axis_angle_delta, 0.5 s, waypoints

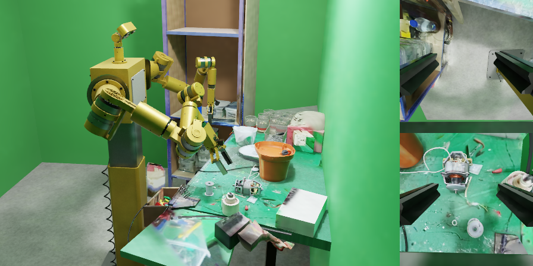R 478 -230 123, 53 -9 -84, -17 -99 -1, 91. L 344 486 100, -2 2 -100, -2 -100 -1, 91. Camera 508 -1777 859, -10 93 -34, 99 10 0

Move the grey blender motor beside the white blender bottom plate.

right position: 2.8 3.7 -3.1; rotation: -0.26 -0.96 -0.08 5.3
left rotation: -0.78 -0.31 -0.54 0.1
